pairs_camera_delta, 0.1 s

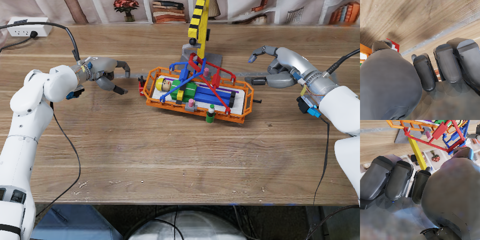R 185 -128 812, -76 16 63, -25 83 -50, 54, tips -40 -138 230, -35 -200 231, -10 -145 132, 11 -149 125, 27 -153 115. L -180 -117 1000, 40 46 79, -1 -86 51, 52, tips -34 135 238, -33 196 237, -4 146 139, 19 148 135, 33 153 123. Camera 879, 0 -52 -86

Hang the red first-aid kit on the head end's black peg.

R: position x=+0 y=+0 z=+0 grip=+2 thumb thumb_x=+0 thumb_y=-1 thumb_z=+0 index index_x=+0 index_y=+1 index_z=+0 middle middle_x=+0 middle_y=+0 middle_z=+0 little little_x=+0 little_y=+0 little_z=+0 | L: position x=-41 y=-7 z=-29 rotation rx=+0.3 ry=-0.4 rz=+0.0 grip=+2 thumb thumb_x=+0 thumb_y=+0 thumb_z=+0 index index_x=+0 index_y=+0 index_z=+0 middle middle_x=+0 middle_y=+0 middle_z=+0 little little_x=+0 little_y=+0 little_z=+0
